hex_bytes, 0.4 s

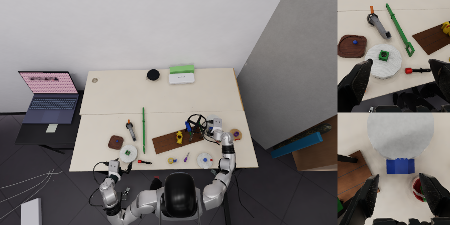R 272 1037 370, 6 87 49, 99 1 -13, 60. L -262 968 167, 25 52 82, 97 -12 -21, 82. Camera 1116, -1 90 44, 100 1 0

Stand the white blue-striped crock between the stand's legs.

7F18188987E580F80A438800800800800800800000
